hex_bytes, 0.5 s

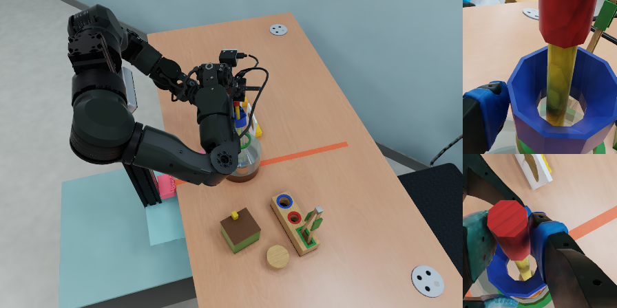R 14 654 657, 27 81 52, 96 -18 -21, 16. L 17 725 627, 80 2 -59, -57 -27 -78, 52. Camera 922, 0 82 57, 100 0 0

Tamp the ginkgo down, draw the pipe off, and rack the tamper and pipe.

800800800800800800FFF93480679B800800800E16
